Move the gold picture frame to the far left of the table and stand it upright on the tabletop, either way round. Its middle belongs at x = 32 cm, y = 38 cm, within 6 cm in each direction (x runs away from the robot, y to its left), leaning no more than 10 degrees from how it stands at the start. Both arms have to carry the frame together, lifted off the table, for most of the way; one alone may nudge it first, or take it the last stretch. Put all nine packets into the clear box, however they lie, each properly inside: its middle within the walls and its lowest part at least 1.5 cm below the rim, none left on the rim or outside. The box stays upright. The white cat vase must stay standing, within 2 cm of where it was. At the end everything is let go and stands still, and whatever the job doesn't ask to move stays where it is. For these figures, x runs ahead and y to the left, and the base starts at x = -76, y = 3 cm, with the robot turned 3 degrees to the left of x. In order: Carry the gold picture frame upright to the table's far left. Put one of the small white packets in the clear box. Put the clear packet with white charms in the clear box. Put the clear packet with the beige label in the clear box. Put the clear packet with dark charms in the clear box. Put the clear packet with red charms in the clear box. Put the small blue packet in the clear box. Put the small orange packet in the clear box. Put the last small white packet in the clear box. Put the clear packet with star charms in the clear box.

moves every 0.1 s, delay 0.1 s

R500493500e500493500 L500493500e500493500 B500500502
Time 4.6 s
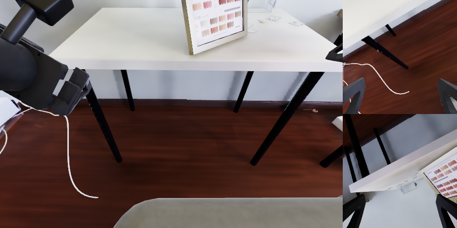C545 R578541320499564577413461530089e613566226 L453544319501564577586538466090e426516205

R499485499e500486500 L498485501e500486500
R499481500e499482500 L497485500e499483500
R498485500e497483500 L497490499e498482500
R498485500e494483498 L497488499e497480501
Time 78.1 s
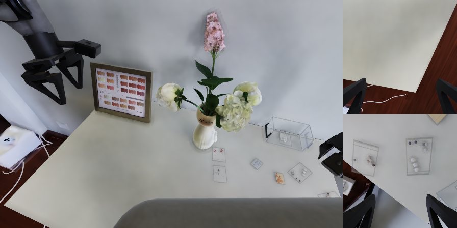C546 R623622307501600502459499591065e614509247 L438567331515597479502478402086e429494253

R510517457499519501500
R504520479500510501500
R499522492499504501500
R497515499
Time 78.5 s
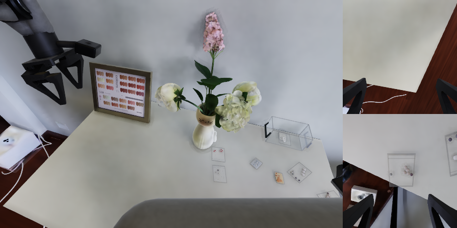C546 R627629293501600500481500598068e614509240 L438567331515597479502478402086e429494253

R499506499
hold
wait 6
R499509501
R497520502
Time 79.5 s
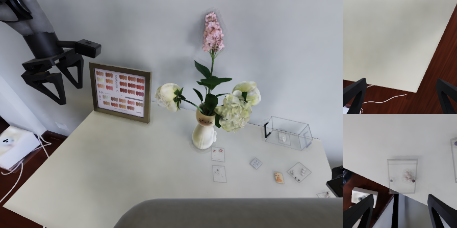C546 R627632294501600500481500598068e615511244 L438567331515597479502478402086e429494253

R496524500
R495522499
R499514499500499500495
R498509500500499500495
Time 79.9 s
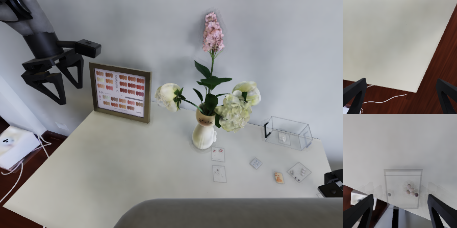C546 R626641293501600499481501598067e616515249 L438567331515597479502478402086e429494253

R499505501500499500493
R500503501
R500502501500500500491
R499501501500500500493
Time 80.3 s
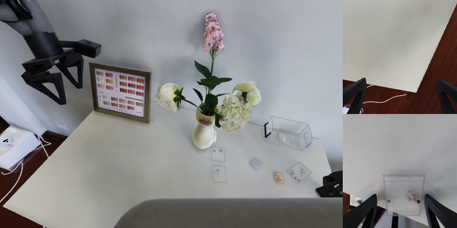C546 R626642293501600499481501598056e616516251 L438567331515597479502478402086e429494253

R499501501500500500489
R499501500500500500493
R499500499499500500483
R500500498499500500487
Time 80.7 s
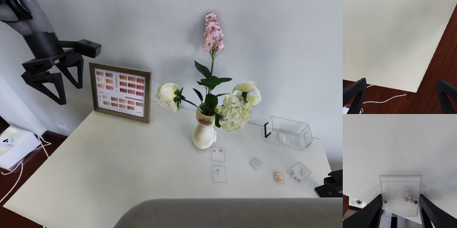C546 R626643294501600500481500598045e616516251 L438567331515597479502478402086e429494253

R500493498499500500489
R499487499499500500489
R499472499499499500489
R500460500
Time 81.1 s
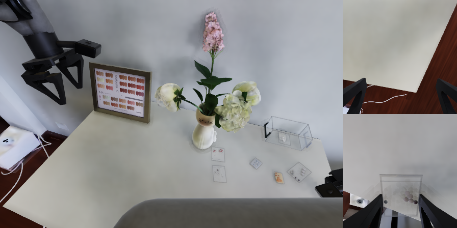C546 R625640294501600500481500598044e616515250 L438567331515597479502478402086e429494253

R501471500
R501488499
R499499497
R498499497
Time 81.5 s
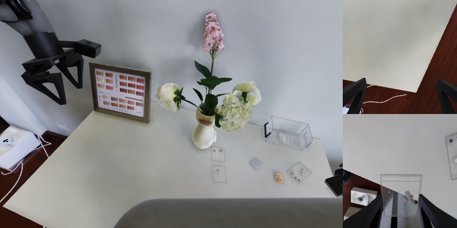C546 R626631295501600501482499598044e615510243 L438567331515597479502478402086e429494253

R498499497
R498499498
R498499498
hold
hold
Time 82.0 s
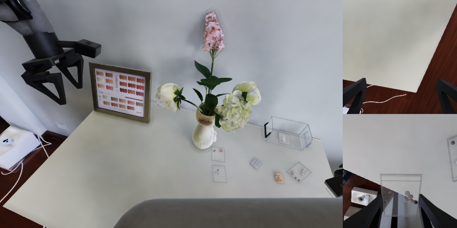C546 R626631294501600500481500598044e615510243 L438567331515597479502478402086e429494253

hold
hold
R499494512501494500490
R498490523501488500490
R499481543502480499490
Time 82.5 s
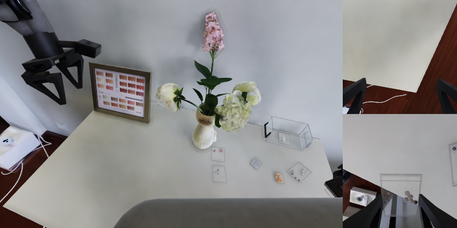C546 R624631295500600499473501596044e615510245 L438567331515597479502478402086e429494253

R500474558503474497490
R496473565504471497490
R492476566503470498490
R488480566502470498490
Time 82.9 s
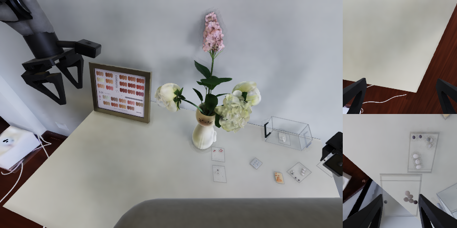C546 R624621318503600502438500578044e614512256 L438567331515597479502478402086e429494253

R483483567503470498490
R478488564503471499490
R477492561502473500490
R480500548501479500490
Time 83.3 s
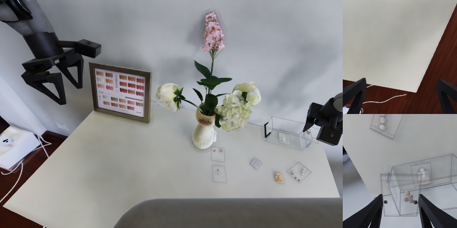C546 R619615344506600507412502547044e609517273 L438567331515597479502478402086e429494253

R482507536501484501490
R488520517500492502490
R496529505
R498536501
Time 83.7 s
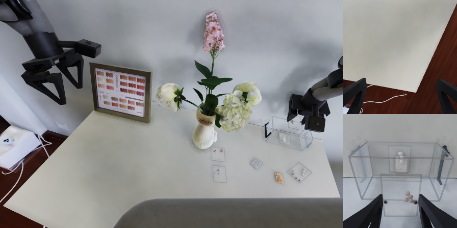C546 R613621353504600507405501533044e604525284 L438567331515597479503478402086e429494253

R500540501
R499534502
R495527502
R496512504501500501514
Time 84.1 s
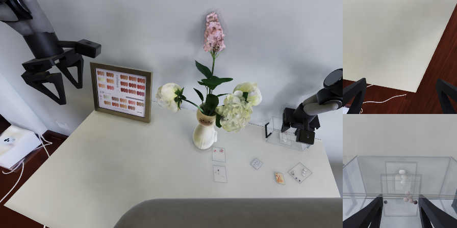C546 R615635352504600506406502533044e603532287 L438567331515597479502478402086e429494253

R498501504501501501512
R499496505502501501509
R500496504
R500497504
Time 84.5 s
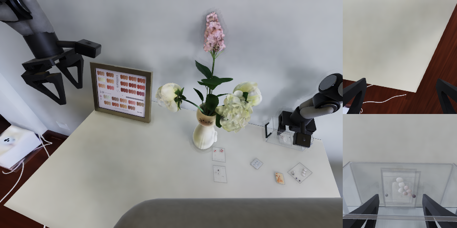C546 R614636352505600507406502533054e603534288 L438567331515597479502478402086e429494253

R499497504
R500498502
R500498502
R500498502
R499498501
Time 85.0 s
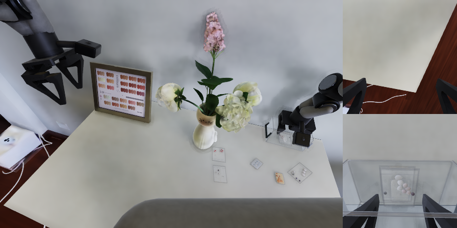C546 R614636353504600508406501533054e603534288 L438567331515597479502478402086e429494253

hold
hold
hold
R500486500
R500472500
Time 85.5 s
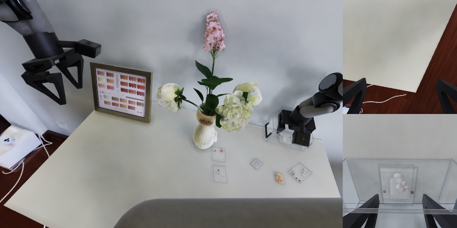C546 R614635353503600508406500534054e603533287 L438567331515597479502478402086e429494253

R501451499
R502440497
R484454484502497498500
R466473471504495497500
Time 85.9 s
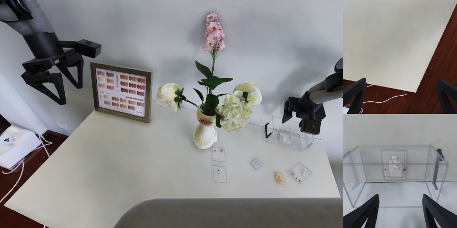C546 R611615353503599511405499533054e606521280 L438567331515597479502478402086e429494253

R453496458503494498506
R455503459504495498506
R455504461505496498507
R454505462505496498505
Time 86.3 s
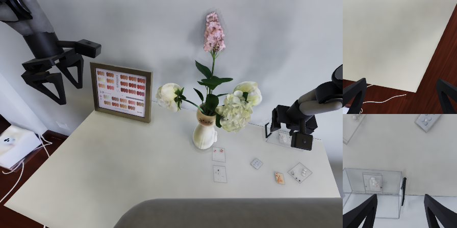C546 R592616338503599516403499525060e609513268 L438567331515597479502478402086e429494253

R451506463505494498506
R450506464505494498500
R449506467505495498500
R447507469505495498500
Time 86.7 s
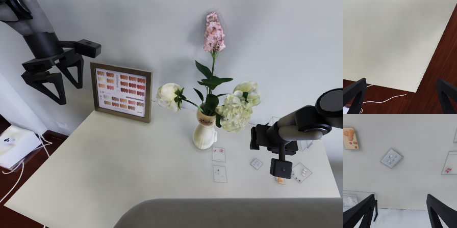C546 R571619323503597523402498519065e610511263 L438567331515597479502478402086e429494253

R444508475504494498500
R439508478503494498500
R449514485502495499500
R460519488501496499500
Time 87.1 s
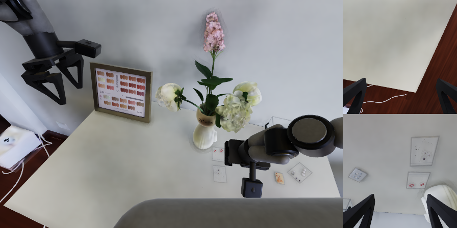C546 R549622315503595531401499513065e609515269 L438567331515597479502478402086e429494253

R482523494
R495523498
R502514500
R502506499
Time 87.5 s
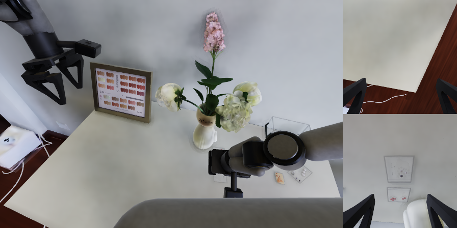C546 R543631314504595531401501511065e605522278 L438567331515597479502478402086e429494253

R499501498
R499500498
R499500498
hold
R499500498
hold
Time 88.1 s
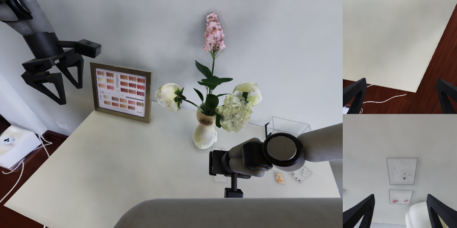C546 R543631314504595531401501511065e605524279 L438567331515597479502478402086e429494253

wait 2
R499509501
R498520503
R501524504
R500520504
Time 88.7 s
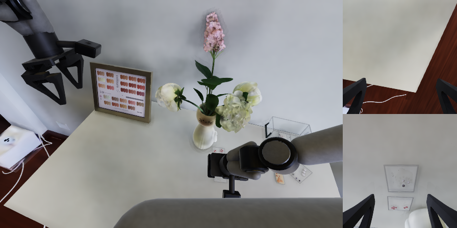C546 R543637314505595531401502511065e604527281 L438567331515597479502478402086e429494253

R499513504
R499508502
R499504502500500501493
R499503502500500501493
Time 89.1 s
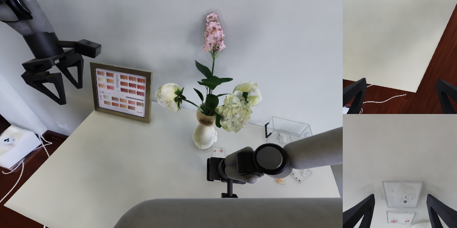C546 R543641314505595530401502510064e603531283 L438567331515597479502478402086e429494253

R500502503501500500489
R501501503501500500494
R502501503500500500489
R503501503500500500492
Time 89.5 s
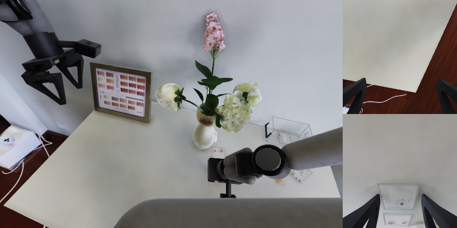C546 R541642314503595531400500510050e603532284 L438567331515597479502478402086e429494253

R505501503500501499483
R505500502500501499487
R504494501500501499489
R503487500500501499489
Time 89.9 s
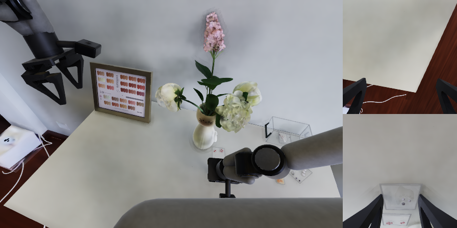C546 R541642314503595531400500509043e603530283 L438567331515597479502478402086e429494253

R502472497500500500489
R498459494
R500471497
R503489499
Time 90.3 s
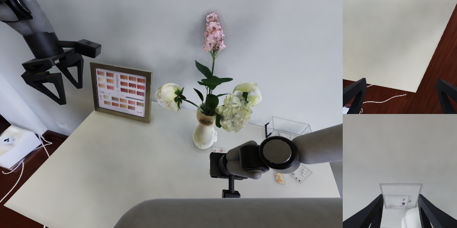C546 R541631314502595532400499509043e605525280 L438567331515597479502478402086e429494253

R502499498
R501499498
R501499498
R501499498
R501499499
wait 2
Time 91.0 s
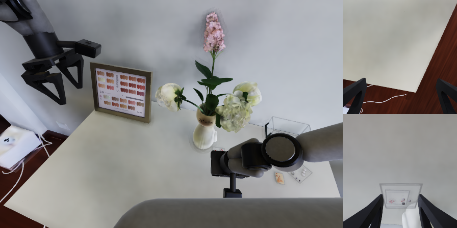C546 R541631314502595532400500509043e605523279 L438567331515597479502478402086e429494253

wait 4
R512496505
R524493510499501500490
R545488522500503500490
R557485528500503501490
R564482534500504501490
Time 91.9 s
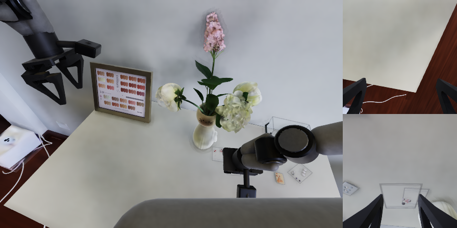C546 R557629318504596527401501511043e608518272 L438567331515597479502478402086e429494253

R565482533499504501490
R562482534498505502490
R561482535497506502490
R558481538496506502490
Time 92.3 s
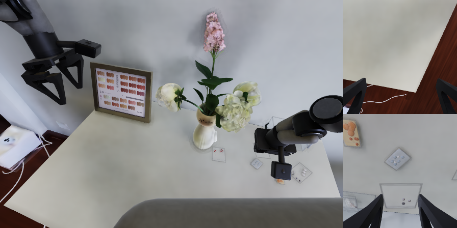C546 R580624329505597523401501516043e610513267 L438567331515597479502478402086e429494253

R555481538495507502490
R551482541494508502490
R545484540493508504490
R534492534494507504490
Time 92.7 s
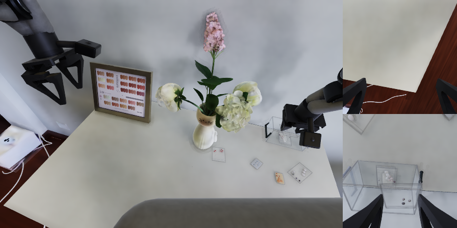C546 R605616344507599515404502528043e608514272 L438567331515597479502478402086e429494253

R526500527495505503490
R508518513496501502490
R498531505
R493541501
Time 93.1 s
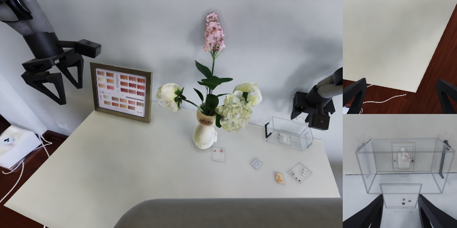C546 R615619353505600508406502534043e603523284 L438567331515597479502478402086e429494253

R496545502
R497537502
R495530502
R495515504501499501514
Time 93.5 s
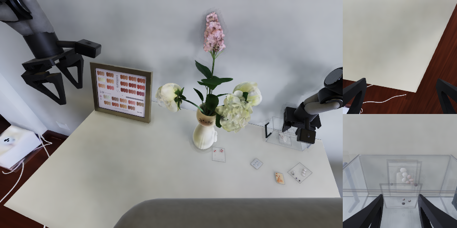C546 R615633352505600507406502534043e602530287 L438567331515597479502478402086e429494253

R496503504501500501512
R497497505502500501509
R498497505
R498497505
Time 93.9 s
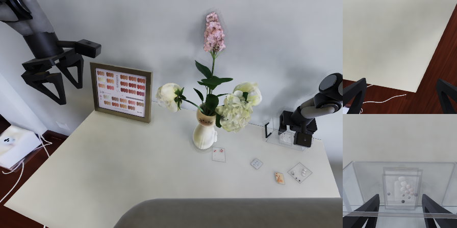C546 R615636352505600506406502534053e601533288 L438567331515597479502478402086e429494253

R497497504
R498497503
R498498502
R499499501
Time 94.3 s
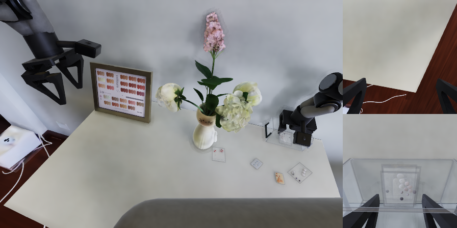C546 R615636353505600508406502534053e601533288 L438567331515597479502478402086e429494253

hold
hold
R500485500
R500471500
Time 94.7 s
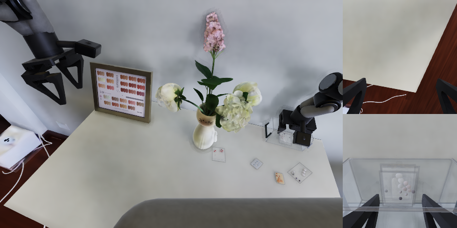C546 R613635353503600508406500534053e602530287 L438567331515597479502478402086e429494253

R499450500499501501500
R503440496498503500500
R482462487494512508511
R463489478490521515511
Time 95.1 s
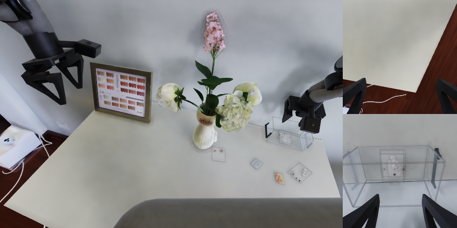C546 R611617354499600508408496538055e603523284 L438567331515597479502478402086e429494253

R453516467486524519516
R452524468486525519511
R455521472486526519514
R460518473486525518509
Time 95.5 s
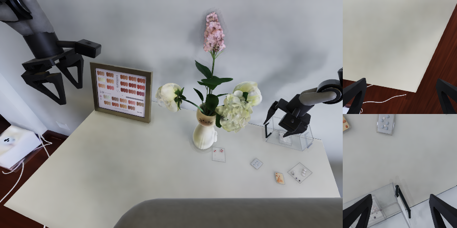C546 R590620344472596497430481569074e606522280 L438567331515597479502478402086e429494253

R460513477486525519509
R460510479486525520505
R463505483486525519500
R464502485486525519500
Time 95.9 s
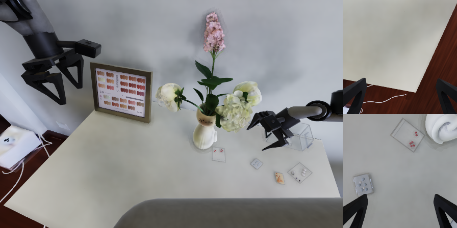C546 R573624337444583496465481592083e609525277 L438567331515597479502478402086e429494253

R464497489487525520500
R465496490488525520500
R468504492489521516500
R471512493491517513500
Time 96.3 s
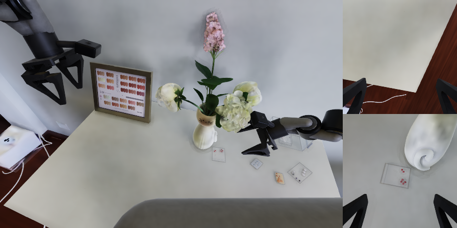C546 R556623334422562509506494600083e611529274 L438567331515597479502478402086e429494253

R479518496495509507500
R483521496497502503500
R491513498
R499505500
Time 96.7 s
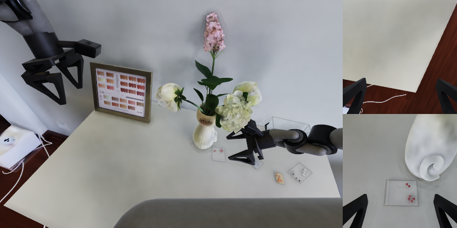C546 R549630332419557511515501599083e611534275 L438567331515597479502478402086e429494253

hold
hold
hold
hold
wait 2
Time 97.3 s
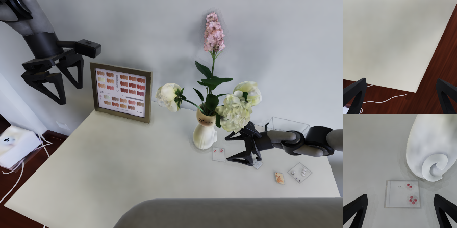C546 R549630332419557512515501599083e610536276 L438567331515597479502478402086e429494253

hold
R495509502500501500500
R491520504500503500500
R485524502
R480523498
R487514500500500500496
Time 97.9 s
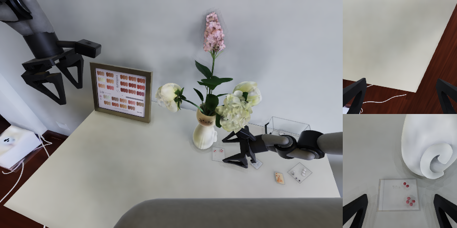C546 R547637334420558514518500598083e609540278 L438567331515597479502478402086e429494253

R495509500
R499505499500500500494
R501504499
R499502499500500500491
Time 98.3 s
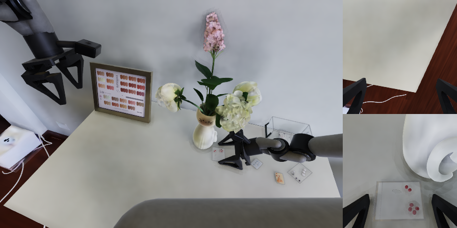C546 R545641334420558515518500598077e607544280 L438567331515596479502478402086e429494253

R499502499500500501493
R499502499499500501489
R500502500499500500492
R500502500499500499485
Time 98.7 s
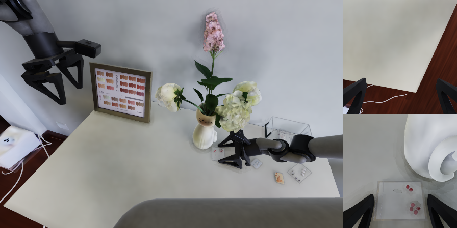C546 R545641334419557514517500598062e607544280 L438567331515596479502478402086e429494253

R501501500499500499490
R501501500499500499492
R501501499499500499493
R503494498
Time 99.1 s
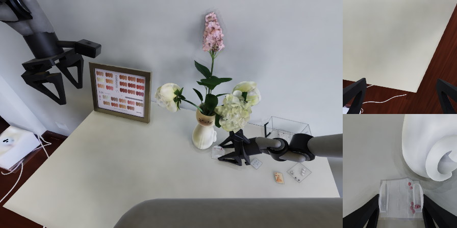C546 R545641335420558514517500599051e608543280 L438567331515597479502478402086e429494253

R506488498
R513473496
R520460496
R515470498
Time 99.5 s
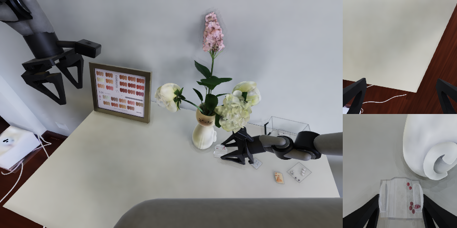C546 R547636334420558514517500598051e609540278 L438567331515597479502478402086e429494253

R507487500
R497497497
R495498496
R495498496
